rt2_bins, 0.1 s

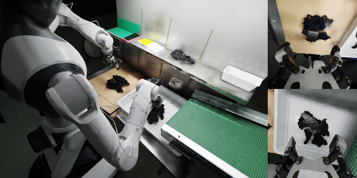R 436 -259 145, 51 15 -85, 25 -97 -1, 120. L 419 184 190, 16 3 -99, 20 -98 1, 120. Camera -38 -570 803, 48 51 -71, 73 -68 0

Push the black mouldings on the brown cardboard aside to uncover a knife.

0 128 128 128 128 128 128 0 129 124 124 129 119 129 0
